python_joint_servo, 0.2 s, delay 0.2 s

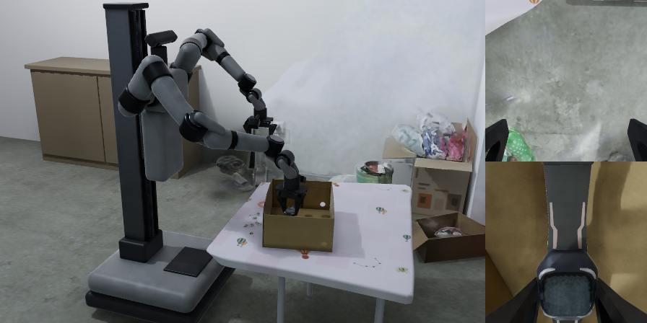R joints -49 17 -60 -71 -21 45 -69, 523 -86 59, -1 0 -100, 100 -6 -1, 41. L joints -61 101 -81 -129 -4 19 -55, 266 349 171, 0 0 -100, -100 -2 0, 89. Camera 917 -1654 830, -32 88 -34, 94 34 0
right.servo_j([-0.859, 0.290, -1.052, -1.240, -0.361, 0.778, -1.210])
right.gripper.move(0.041)
left.servo_j([-1.071, 1.768, -1.405, -2.258, -0.068, 0.328, -0.952])
left.gripper.move(0.089)

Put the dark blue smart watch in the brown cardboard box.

right.servo_j([-0.819, 0.224, -1.008, -1.127, -0.399, 0.742, -1.181])
right.gripper.move(0.000)
